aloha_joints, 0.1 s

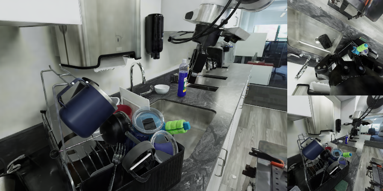R joints 8 -27 -7 -150 5 134 -28, 433 29 445, 19 12 -97, -43 90 2, 46. Camera 248 568 586, 54 -77 -35, -82 -58 0
[0.141, -0.475, -0.124, -2.622, 0.083, 2.337, -0.494, 0.52]

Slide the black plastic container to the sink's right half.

[0.270, -0.258, -0.337, -2.571, 0.267, 2.499, -1.011, 0.52]
